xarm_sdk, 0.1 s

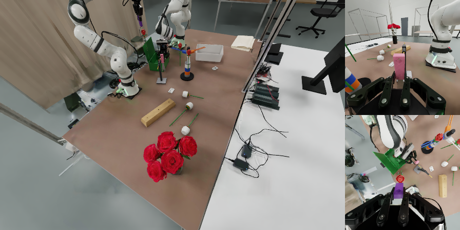R -28 -165 522, -2 -5 -100, 91 -41 1, 29. L 139 -134 173, 41 -83 -38, -90 -43 -2, 28. Camera 871 -1132 882, -33 50 -80, 86 50 -5
right.set_servo_cartesian([-27.9, -165.3, 521.7, 179.5, 3.2, 65.6])
right.set_gripper_position(284)
left.set_servo_cartesian([138.8, -134.2, 172.5, -176.3, -67.4, -67.9])
left.set_gripper_position(274)

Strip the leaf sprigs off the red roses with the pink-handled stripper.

right.set_gripper_position(0)
left.set_servo_cartesian([127.8, -138.0, 159.2, -180.6, -65.5, -65.4])
left.set_gripper_position(0)
